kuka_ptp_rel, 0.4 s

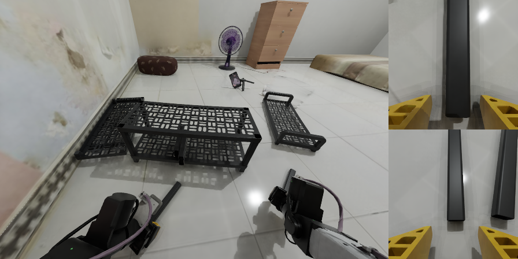R joints -24 66 14 5 15 15, 235 -367 46, 51 -50 -70, -70 -71 -1, 45. L joints -18 52 12 -19 9 15, 188 136 21, 44 -29 -85, -56 -83 -1, 46. Camera 59 -2 547, 76 -5 -65, -4 -100 3

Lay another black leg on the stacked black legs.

R: GRIP(45.9)
L: PTP_REL {A1 0.11, A2 1.27, A3 -0.14, A4 1.34, A5 0.05, A6 0.07}
